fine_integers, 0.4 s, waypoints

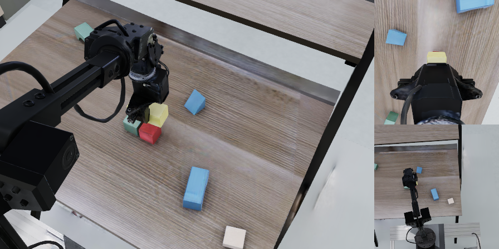R 300 66 85, 1 1 -100, -100 -10 -1, 30. Camera 25 -164 592, 47 26 -85, 49 -87 0
30035,6627,8538,-23194,21016,-27,2958

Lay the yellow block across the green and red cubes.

29526,8264,6798,-22390,22171,114,2418
